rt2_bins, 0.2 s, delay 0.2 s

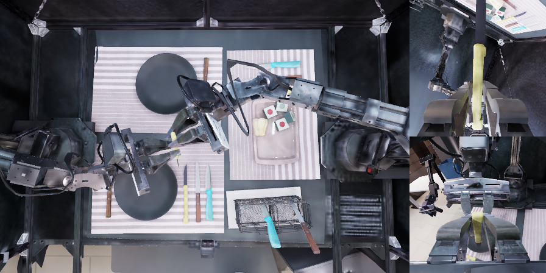R 17 73 329, -47 84 -27, 86 37 -34, 11. L -1 74 285, 30 -92 -26, 86 38 -35, 13. Camera -9 -6 863, 6 2 -100, 1 -100 -1

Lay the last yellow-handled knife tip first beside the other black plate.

0 127 128 128 128 129 129 255 128 128 127 128 128 129 255
